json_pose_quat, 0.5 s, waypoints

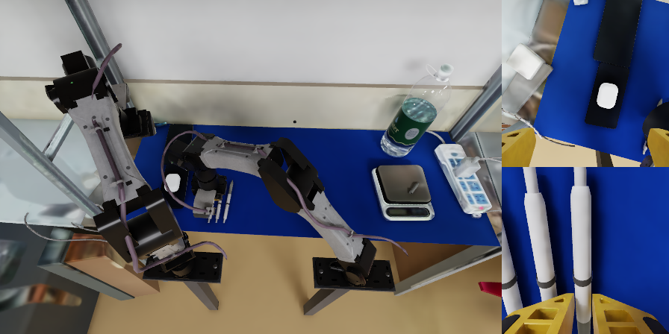R 209 174 17, -2 -2 -100, 5 100 -2, 11. L 241 353 278, 39 10 -91, 26 -97 0, 76. Camera -198 32 828, 54 3 -84, 5 -100 -1
{"right": {"position": [0.209, 0.174, 0.017], "rotation": [0.009, -0.027, -1.000, 0.011], "gripper": 0.011}, "left": {"position": [0.241, 0.353, 0.278], "rotation": [0.025, -0.970, -0.127, -0.207], "gripper": 0.076}}

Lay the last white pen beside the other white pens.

{"right": {"position": [0.209, 0.174, 0.022], "rotation": [0.006, -0.029, -1.000, 0.006], "gripper": 0.026}, "left": {"rotation": [0.025, -0.970, -0.126, -0.207], "gripper": 0.077}}
